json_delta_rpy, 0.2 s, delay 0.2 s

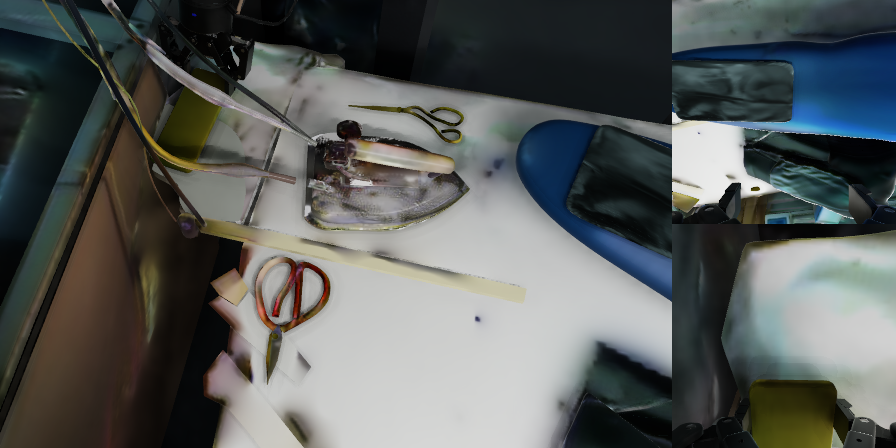R 482 -460 16, 30 5 -95, -18 98 0, 68. L 370 368 436, 48 0 -88, 0 100 0, 88. Camera 948 -15 862, -38 -17 -91, -47 88 3

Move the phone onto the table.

{"right": {"position": {"x": -36.0, "y": 10.1, "z": 29.5}, "rotation": {"roll": 0.1, "pitch": 0.0, "yaw": 4.9}, "grip": 0.63}}
